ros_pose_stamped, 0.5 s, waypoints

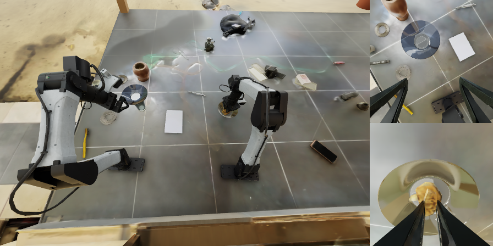R 387 -266 30, -1 0 -100, -89 -46 1, 24. L 234 316 261, 42 -18 -89, -38 -92 1, 98. Camera -95 1 750, 45 1 -89, 7 -100 3
right_pose: {position: {x: 0.3873, y: -0.2665, z: 0.0302}, orientation: {x: 0.855, y: -0.519, z: -0.006, w: 0.003}}
right_gripper: {position: 0.0239}
left_pose: {position: {x: 0.2341, y: 0.3164, z: 0.2608}, orientation: {x: 0.953, y: -0.188, z: 0.233, w: 0.049}}
left_gripper: {position: 0.0976}

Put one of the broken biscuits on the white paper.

right_pose: {position: {x: 0.3973, y: -0.2657, z: 0.0450}, orientation: {x: 0.855, y: -0.519, z: 0.013, w: -0.010}}
right_gripper: {position: 0.0190}
left_gripper: {position: 0.0980}
